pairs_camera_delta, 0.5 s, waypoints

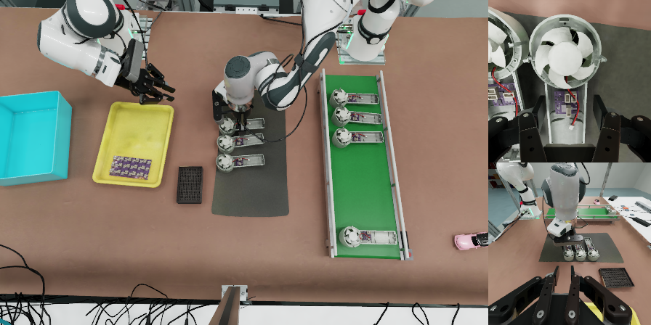R -234 -217 919, 74 24 62, -3 95 -33, 29. L -9 -147 1116, 2 31 95, -8 -95 32, 58. Camera 1039, 1 -32 -95

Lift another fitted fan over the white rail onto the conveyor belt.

R: position x=-1 y=+1 z=+0 rotation rx=-0.1 ry=+0.2 rz=-0.3 grip=+1 | L: position x=-5 y=+4 z=+3 rotation rx=-0.2 ry=-0.8 rz=+0.6 grip=-43
